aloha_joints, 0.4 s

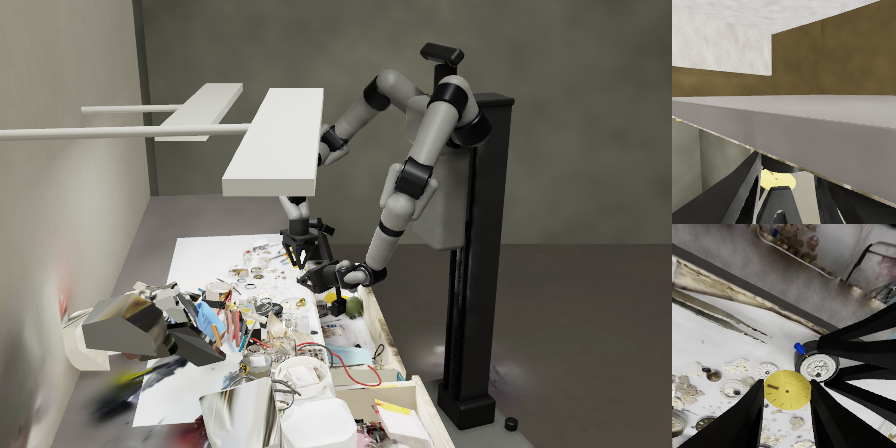R joints -34 34 -50 -100 -62 -58 -70, 390 -46 45, 5 7 -100, -27 96 5, 29. L joints -52 24 -116 -69 -118 43 -5, 379 -9 12, 47 -80 -36, 86 51 0, 32. Camera 914 1700 828, -32 -88 -34, -94 34 0
[-0.912, 0.427, -2.024, -1.202, -2.067, 0.754, -0.091, 0.36, -0.601, 0.593, -0.871, -1.753, -1.082, -1.010, -1.217, 0.32]

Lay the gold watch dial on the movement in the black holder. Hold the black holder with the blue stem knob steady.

[-0.913, 0.427, -2.024, -1.202, -2.066, 0.754, -0.091, 0.31, -0.606, 0.565, -0.873, -1.756, -1.115, -1.068, -1.189, 0.21]
